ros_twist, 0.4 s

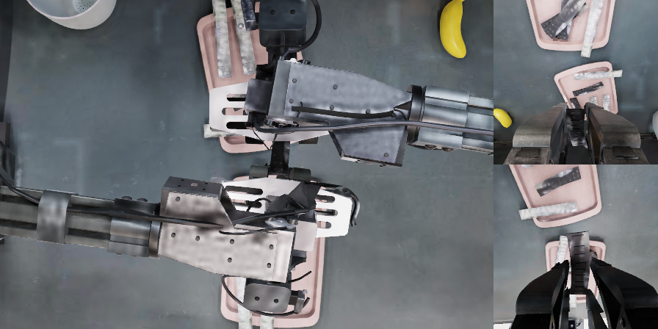R 68 -29 181, 0 -2 -100, 0 -100 2, 21. L 13 -26 172, 31 -1 -95, 8 100 1, 19. Camera -8 -11 854, 5 3 -100, 2 -100 -3

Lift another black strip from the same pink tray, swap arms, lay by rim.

right_twist: {linear: {x: 0.001, y: 0.002, z: 0.002}, angular: {x: 0.02, y: 0.00, z: 0.00}}
right_gripper: {position: 0.042}
left_twist: {linear: {x: 0.000, y: -0.002, z: 0.000}, angular: {x: -0.01, y: 0.00, z: 0.00}}
left_gripper: {position: 0.014}
